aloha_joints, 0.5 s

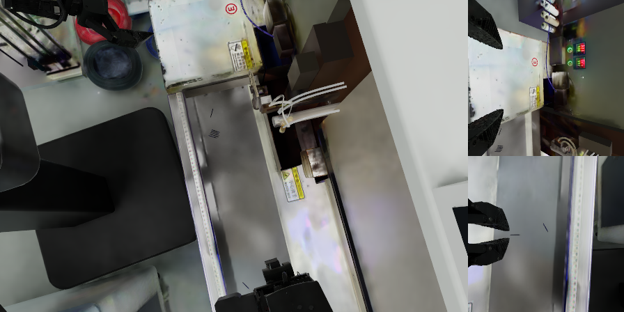R joints -29 -64 51 -85 71 -59 37, 320 -403 58, 0 0 -100, 6 100 0, 14. L joints 60 9 5 -145 5 25 -5, 268 219 179, 81 -14 -57, -17 -99 1, 95. Camera 280 -243 887, 6 15 -99, 94 -34 0
[1.044, 0.154, 0.086, -2.524, 0.089, 0.433, -0.096, 1.00, -0.509, -1.111, 0.884, -1.487, 1.246, -1.028, 0.649, 0.15]

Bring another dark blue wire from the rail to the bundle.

[1.044, 0.154, 0.086, -2.524, 0.089, 0.433, -0.096, 1.00, -0.506, -1.062, 0.898, -1.427, 1.321, -1.018, 0.596, 0.16]
